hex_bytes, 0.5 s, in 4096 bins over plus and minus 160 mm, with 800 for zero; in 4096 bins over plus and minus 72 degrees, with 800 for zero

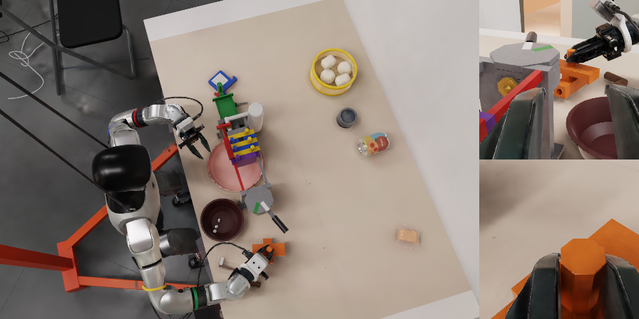R 94 1333 127, 63 34 70, 74 2 -68, 16. L -110 1219 408, 60 -5 -80, -80 0 -60, 27. Camera 1413, 0 95 30, 100 0 0

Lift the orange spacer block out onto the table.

7E380D80F7FC7FD7FC9CA800800800800800800AEB
